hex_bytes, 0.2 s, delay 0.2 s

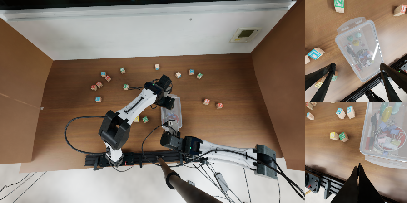R 71 810 116, -38 81 44, 92 34 17, 0. L 75 781 284, 32 95 3, 87 -28 -41, 95. Camera 918, 0 93 36, 100 0 0

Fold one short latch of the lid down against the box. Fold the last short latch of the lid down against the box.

8037F77FC7FC7F37F1FFF88E81481D7B97DD9AE00D
